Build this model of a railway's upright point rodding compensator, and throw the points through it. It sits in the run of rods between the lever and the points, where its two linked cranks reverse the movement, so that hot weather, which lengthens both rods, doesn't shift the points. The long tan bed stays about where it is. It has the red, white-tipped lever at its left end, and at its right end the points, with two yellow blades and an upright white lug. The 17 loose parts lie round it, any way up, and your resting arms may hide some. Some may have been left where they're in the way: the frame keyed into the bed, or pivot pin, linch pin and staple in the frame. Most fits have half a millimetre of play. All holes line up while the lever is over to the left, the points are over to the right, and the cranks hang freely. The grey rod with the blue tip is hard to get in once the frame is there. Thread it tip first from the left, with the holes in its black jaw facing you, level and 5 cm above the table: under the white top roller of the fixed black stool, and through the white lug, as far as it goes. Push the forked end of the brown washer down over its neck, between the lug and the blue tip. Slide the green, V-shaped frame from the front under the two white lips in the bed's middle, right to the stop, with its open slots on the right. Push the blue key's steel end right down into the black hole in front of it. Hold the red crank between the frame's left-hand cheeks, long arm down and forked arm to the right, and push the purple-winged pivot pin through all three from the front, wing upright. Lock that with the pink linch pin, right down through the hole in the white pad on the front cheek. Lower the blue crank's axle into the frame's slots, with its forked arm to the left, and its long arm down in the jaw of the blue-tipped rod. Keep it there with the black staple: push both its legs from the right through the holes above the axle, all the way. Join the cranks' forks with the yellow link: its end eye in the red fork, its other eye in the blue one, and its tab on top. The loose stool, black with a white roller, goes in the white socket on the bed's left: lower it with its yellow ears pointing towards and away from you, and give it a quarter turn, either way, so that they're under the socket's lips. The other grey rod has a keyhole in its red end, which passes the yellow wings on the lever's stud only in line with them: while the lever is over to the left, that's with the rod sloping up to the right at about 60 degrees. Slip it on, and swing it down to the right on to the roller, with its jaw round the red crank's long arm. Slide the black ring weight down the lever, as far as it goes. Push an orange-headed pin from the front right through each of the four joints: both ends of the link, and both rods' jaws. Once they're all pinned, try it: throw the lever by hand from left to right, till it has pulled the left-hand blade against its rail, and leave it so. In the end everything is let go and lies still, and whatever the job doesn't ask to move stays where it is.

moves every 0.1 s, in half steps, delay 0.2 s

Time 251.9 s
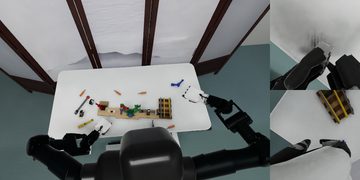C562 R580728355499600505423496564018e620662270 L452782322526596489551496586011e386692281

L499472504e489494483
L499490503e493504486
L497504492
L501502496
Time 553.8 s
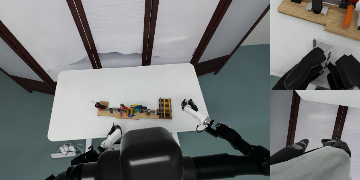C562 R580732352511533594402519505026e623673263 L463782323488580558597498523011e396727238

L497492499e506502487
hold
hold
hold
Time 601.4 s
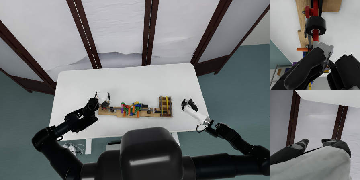C562 R580732352511533594402519505026e623673263 L457751362555584502503495600023e391693288

L486446507e490456495
L485446506e489452493
L484440508
L483444506
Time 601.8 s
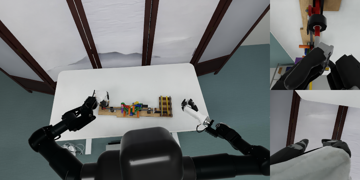C562 R580732352511533594402519505026e623673263 L455743362555584502503496600023e390688287

L491464505
L497484503
L501494502
L501496502
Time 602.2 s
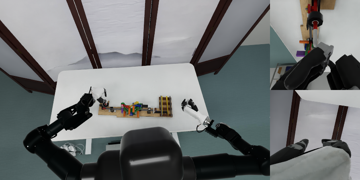C562 R580732352511533594402519505026e623673263 L452737362555584502503495600023e389684286

L501496502
L501496502
L501496502
L501496502
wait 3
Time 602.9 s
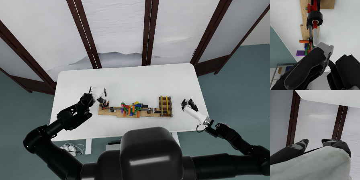C562 R580732352511533594402519505026e623673263 L452736363555584503503495600023e389684286

hold
hold
hold
hold
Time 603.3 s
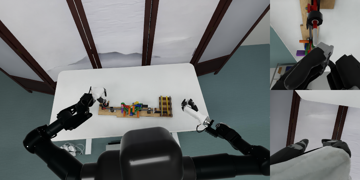C562 R580732352511533594402519505026e623673263 L452736363555584503503495600023e389684286

hold
hold
hold
hold
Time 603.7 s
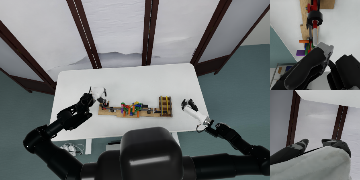C562 R580732352511533594402519505026e623673263 L452736363555584503503495600023e389684286

hold
hold
hold
hold
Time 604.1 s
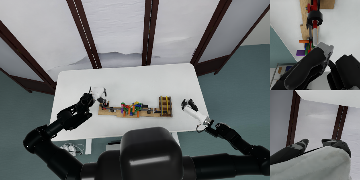C562 R580732352511533594402519505026e623673263 L452736363555584503503495600023e389684286

done
